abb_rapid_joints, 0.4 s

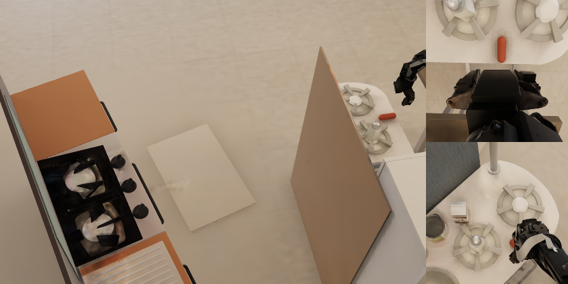R joints -34 9 50 3 31 -38, 178 -123 125, 1 1 -100, -1 -100 -1, 55. Camera 1033 898 1466, -12 -58 -81, -98 20 0
MoveAbsJ [-34.5,8.6,50.1,3.3,31.3,-37.6], vmax, fine, tool0;
g_MoveTo 55.0;

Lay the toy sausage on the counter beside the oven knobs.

MoveAbsJ [-34.5,8.0,50.2,2.9,31.5,-37.6], vmax, fine, tool0;
g_MoveTo 55.9;
